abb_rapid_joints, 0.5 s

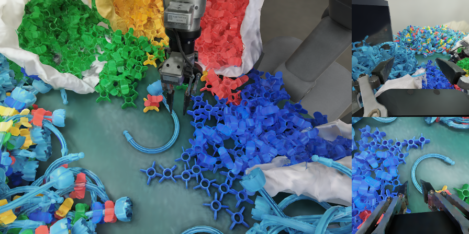R joints -126 -74 60 79 128 -22 -4, 636 -51 73, 34 30 -89, 65 -76 0, 28. L joints 122 -34 -110 -138 -89 34 1, 418 339 387, 93 -26 -26, -26 -96 2, 88. Camera 801 144 541, -28 -35 -89, -76 65 -2
T_ROB_R: MoveAbsJ [-126.0,-74.2,60.5,78.7,128.1,-22.4,-4.2], vmax, fine, tool0;
T_ROB_R: g_MoveTo 28.5;
T_ROB_L: MoveAbsJ [122.1,-33.9,-110.1,-138.2,-89.3,33.6,1.3], vmax, fine, tool0;
T_ROB_L: g_MoveTo 88.2;

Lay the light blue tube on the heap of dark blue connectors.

T_ROB_R: MoveAbsJ [-128.7,-75.3,60.4,76.4,127.4,-21.2,-4.6], vmax, fine, tool0;
T_ROB_R: g_MoveTo 28.1;
